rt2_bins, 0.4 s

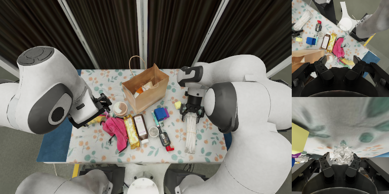R 353 -251 25, -79 10 -60, -11 -99 -2, 68. L 269 182 335, -11 -8 -99, -62 78 1, 85. Camera 121 -23 901, 39 4 -92, 5 -100 -2

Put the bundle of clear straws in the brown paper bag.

0 128 128 127 128 128 128 50 128 128 128 128 128 128 0
